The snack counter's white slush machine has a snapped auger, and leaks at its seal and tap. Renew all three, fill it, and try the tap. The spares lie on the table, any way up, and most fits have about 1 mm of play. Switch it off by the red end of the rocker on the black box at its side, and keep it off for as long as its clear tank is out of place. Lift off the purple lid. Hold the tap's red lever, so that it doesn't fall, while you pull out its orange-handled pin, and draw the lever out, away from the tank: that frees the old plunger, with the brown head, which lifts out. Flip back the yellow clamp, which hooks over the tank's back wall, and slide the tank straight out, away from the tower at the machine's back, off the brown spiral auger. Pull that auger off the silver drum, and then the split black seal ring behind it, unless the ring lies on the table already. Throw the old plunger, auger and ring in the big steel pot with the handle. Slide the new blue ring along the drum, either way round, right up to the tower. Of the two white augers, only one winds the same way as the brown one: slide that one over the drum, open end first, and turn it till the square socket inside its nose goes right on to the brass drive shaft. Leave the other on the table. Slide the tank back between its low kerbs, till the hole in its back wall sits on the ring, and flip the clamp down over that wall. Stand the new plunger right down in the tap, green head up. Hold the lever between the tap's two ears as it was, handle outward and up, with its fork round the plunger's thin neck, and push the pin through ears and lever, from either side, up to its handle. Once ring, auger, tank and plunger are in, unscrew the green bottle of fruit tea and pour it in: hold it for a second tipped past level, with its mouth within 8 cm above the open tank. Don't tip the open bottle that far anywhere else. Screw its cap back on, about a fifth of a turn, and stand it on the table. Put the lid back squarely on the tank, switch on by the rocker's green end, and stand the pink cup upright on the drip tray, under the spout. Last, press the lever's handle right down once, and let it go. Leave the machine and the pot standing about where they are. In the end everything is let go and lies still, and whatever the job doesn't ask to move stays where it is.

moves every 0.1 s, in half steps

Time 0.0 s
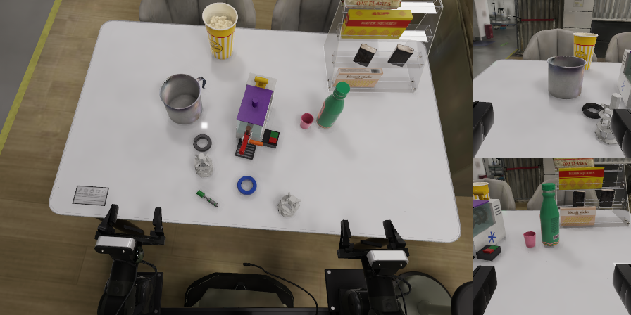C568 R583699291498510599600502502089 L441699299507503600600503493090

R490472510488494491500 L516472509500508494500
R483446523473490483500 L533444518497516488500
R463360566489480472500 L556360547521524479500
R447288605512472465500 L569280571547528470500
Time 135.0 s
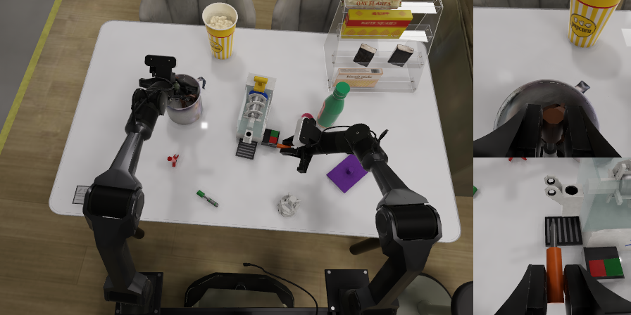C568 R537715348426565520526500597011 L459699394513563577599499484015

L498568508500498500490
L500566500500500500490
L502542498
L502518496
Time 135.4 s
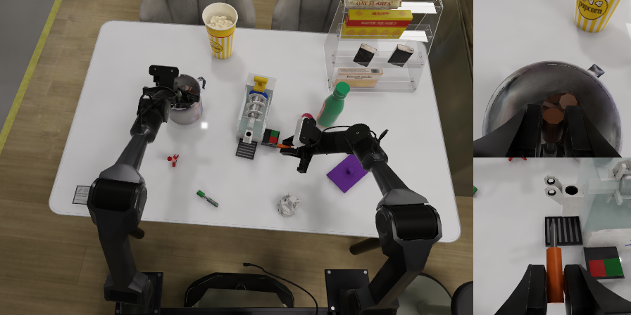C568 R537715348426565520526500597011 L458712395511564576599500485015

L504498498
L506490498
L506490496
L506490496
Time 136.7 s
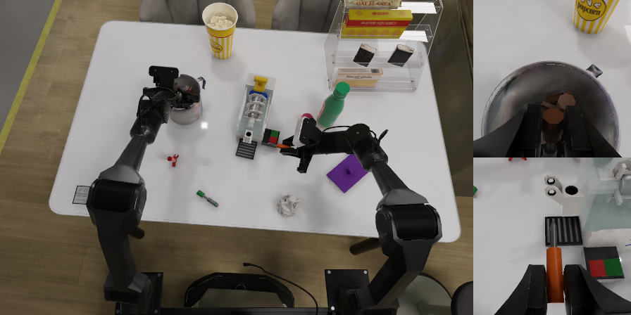C568 R537715348426565520526500597011 L458711394512563576599499485017

L500500500500500500521
L500500500500500500515
hold
hold
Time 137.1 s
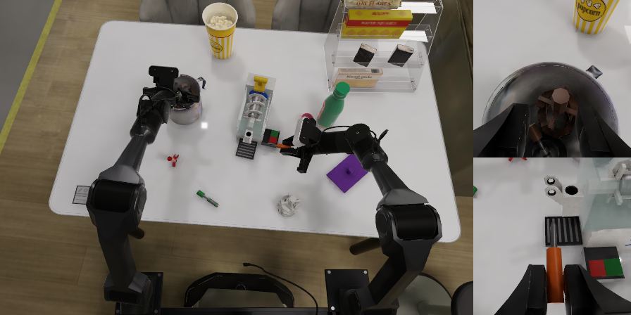C568 R537715348426565520526500597011 L458711394512563576599499485034

hold
hold
L501480486496500500500
L501458470492500500500
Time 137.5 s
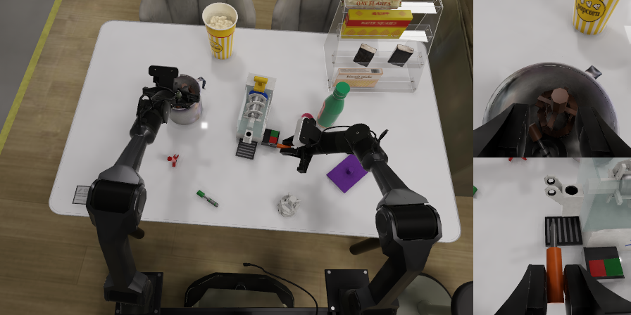C568 R537715348426565520526500597011 L458710394512563576599499485034

L505472428476484497500
L509498395464468494500
L512542367449452490500
L511578351439442489500
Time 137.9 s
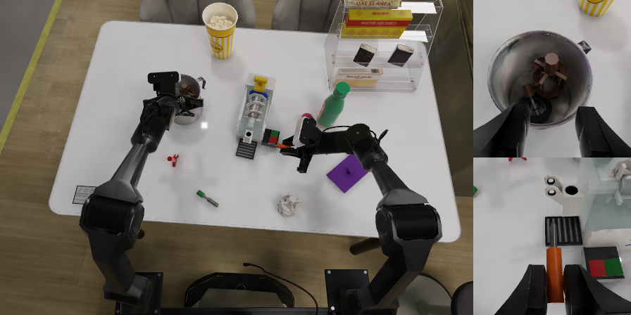C568 R537715348426565520526500597011 L462706378505575566600492502034

L507594344435436489500
L505596340433434489500
L504592336434434491500
L504592332432434493500
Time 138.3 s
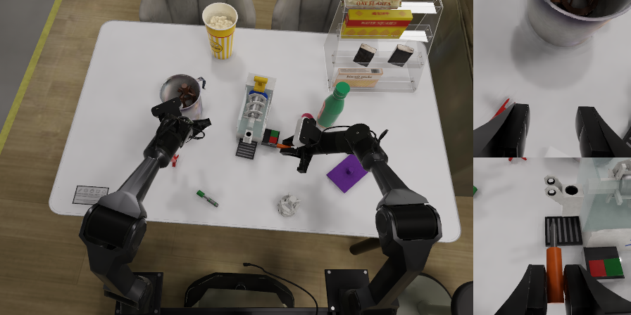C568 R537715348426565520526500597011 L465715357496590544593487534034

L510588331433436489500
L516584331433436487500
L521578345439440485500
L521572355443446485500
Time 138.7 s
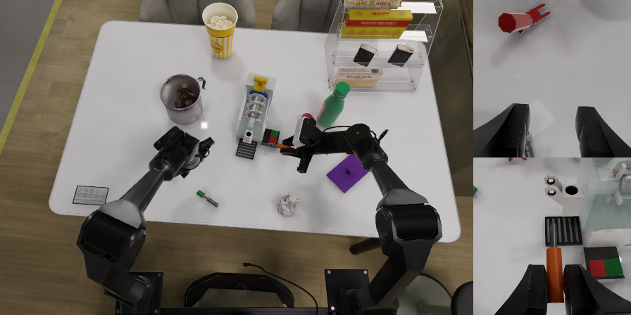C568 R537715348426565520526500597011 L472724333500599517572488568034

L516562381451456488500
L511554403460464492500
L503542430468478497500
L494536448472490503500
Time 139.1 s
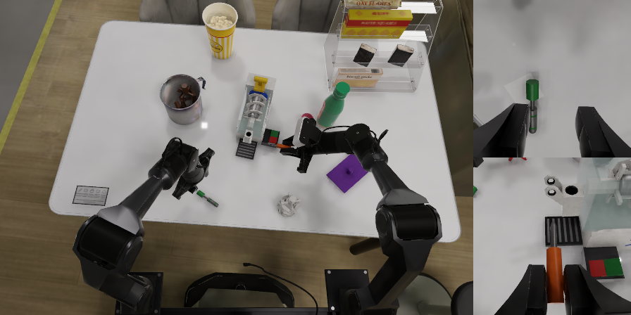C568 R537715348426565520526500597011 L476727324508599508558489581034

L486532457474496509500
L482532459476498511500
L482532459476498511500
L482532459476500511500
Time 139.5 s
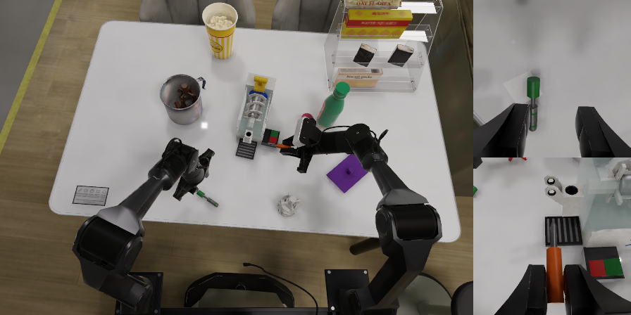C568 R537715348426565520526500597011 L477728323509599507557489582034

L484528465478500509500
L487522471480500509500
L489516478486500507500
L493508488492500504500
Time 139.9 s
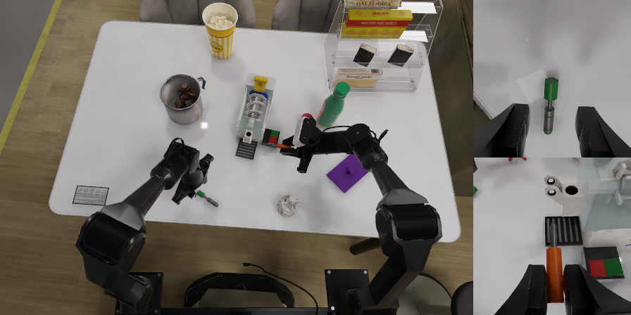C568 R537715348426565520526500597011 L475731320505600499557498582034

L498502494
hold
hold
hold
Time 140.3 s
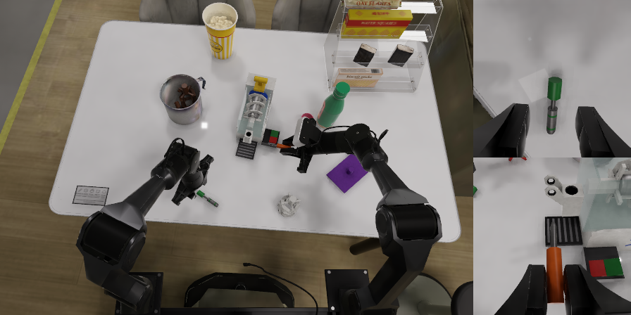C568 R537715348426565520526500597011 L475731319505600498557499582034

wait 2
L500524508502500498500
L501548514506500498500
L503564514506500498500
L505566514506500498500
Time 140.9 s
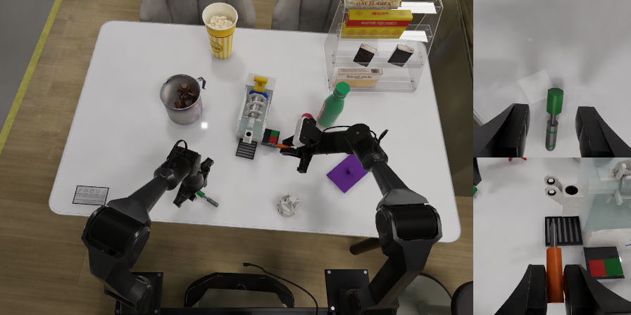C568 R537715348426565520526500597011 L475737319504600498556499583034

L504554508
L502542500500502498500
L504522502
L504510504
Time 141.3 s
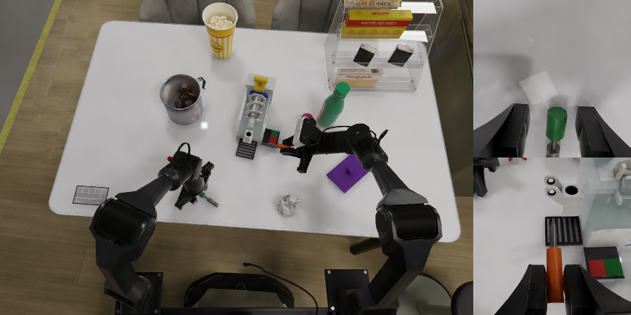C568 R537715348426565520526500597011 L474745319503600497556500583034

L506502504
L506500506
L504498506
L504498504
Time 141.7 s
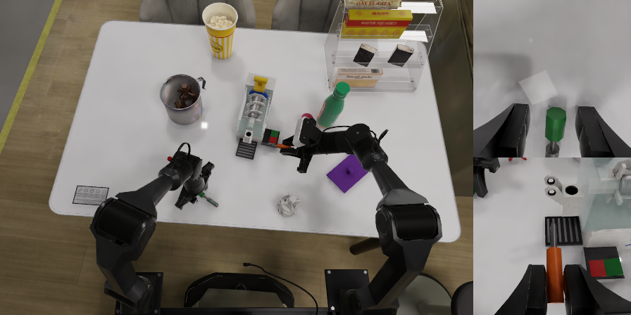C568 R537715348426565520526500597011 L475745319504600498557500582034

L504498504
hold
hold
hold
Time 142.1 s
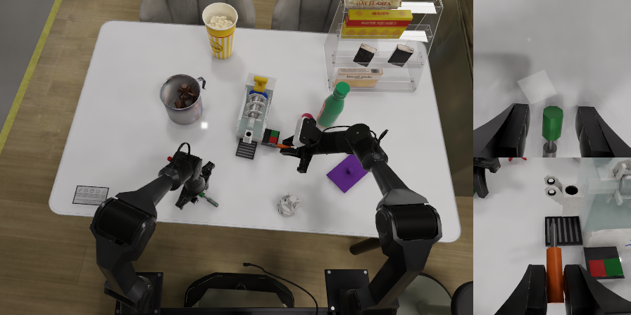C568 R537715348426565520526500597011 L475745320505600498557499582034

hold
L500500500500500500473
L500500500500500500473
L500498500500500500485
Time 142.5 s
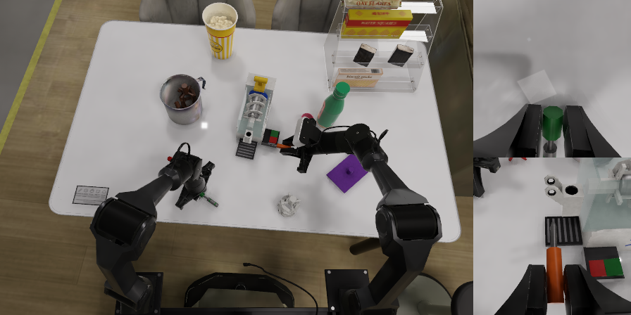C568 R537715348426565520526500597011 L475745320505600498557499582014

L498500500500500500493
L500500500500500500493
L500500500500500500493
L500470500502502498490
L498442498504506498490
L513416515525522485490
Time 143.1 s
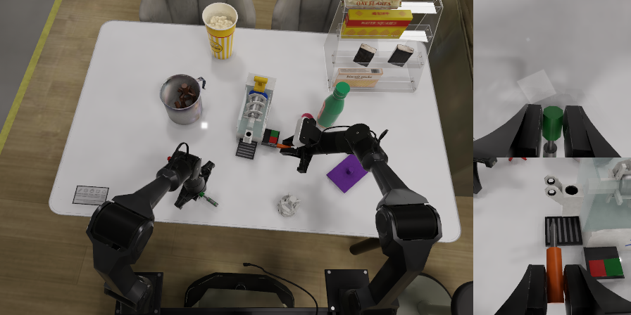C568 R537715348426565520526500597011 L475741319506600500559496581014

L530402535545536474490
L551406554561548473490
L563416563569550475490
L571424573573548481490
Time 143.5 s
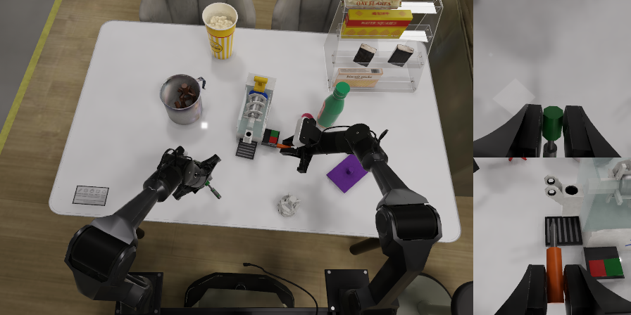C568 R537715348426565520526500597011 L482728326522595524574468559014

L580426576575546482490
L582426582579542484490
L582420586583540486490
L574410587588534494490
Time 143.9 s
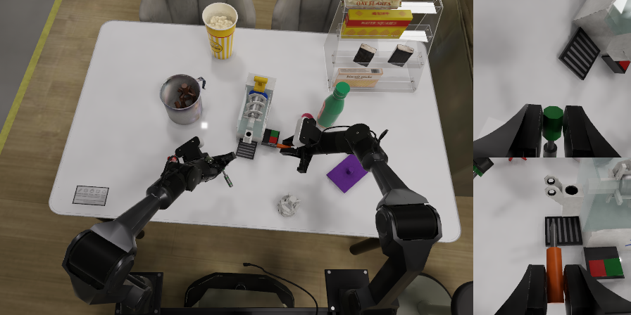C568 R537715348426565520526500597011 L493720335538579548582447523014

L566398585590528500490
L556390577592520506490
L547384572595516510490
L527378565597504521490
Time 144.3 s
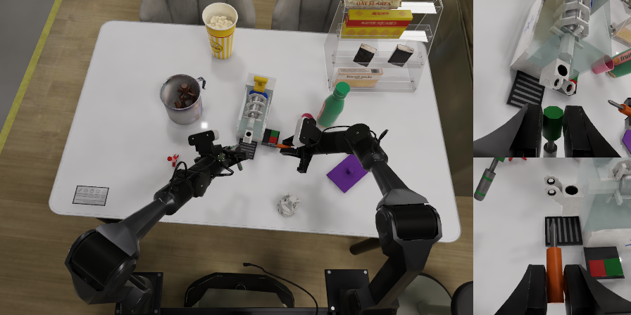C568 R537715348426565520526500597011 L501711344545559567584447491014

L509374560597492527490
L505380556594486532490
L508386552588486532490
L525404557580486532490
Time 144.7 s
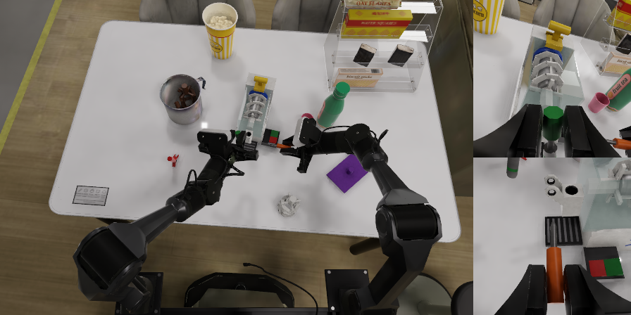C568 R537715348426565520526500597011 L505699351537532587592474471014

L539414562574484531490
L541430560561484525490
L536444548549484522490
L520444533537488510490
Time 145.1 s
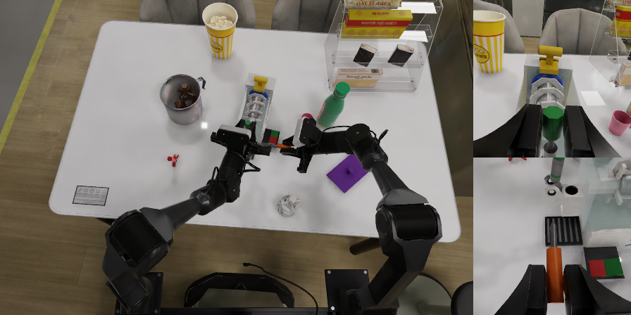C568 R537715348426565520526500597011 L511700359529520594596496471014

L507436520530490503490
L499428514528494497490
L499424512528494495490
L501424512528496495490
